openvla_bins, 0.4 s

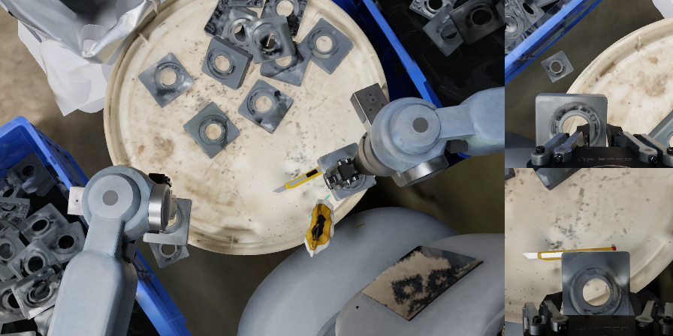R 169 13 1088, -10 20 98, 91 -37 17, 76. L -145 60 1076, 7 5 100, 9 -99 4, 20. Camera 1165, 0 -16 -99

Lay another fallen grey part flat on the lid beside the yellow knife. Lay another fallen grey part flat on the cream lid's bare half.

81 127 134 133 134 111 85 115 86 139 121 126 113 1
